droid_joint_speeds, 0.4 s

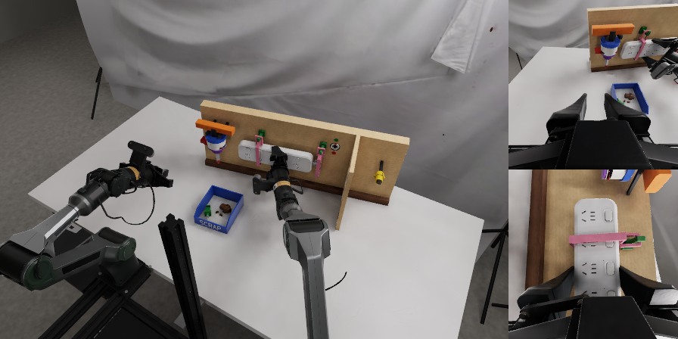R joints 21 144 -97 -3 -42 -89, 529 116 133, 77 64 1, -1 0 100, 72. L joints 8 37 -24 1 28 0, 225 332 212, 81 11 -58, 13 -99 -1, 31. Camera -314 -331 1018, 60 38 -70, 53 -85 0

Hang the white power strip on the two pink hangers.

[-0.02, -0.01, 0.02, -0.04, -0.02, 0.02, 0.69, 0.00, 0.00, 0.00, 0.00, 0.00, 0.00, 0.68]
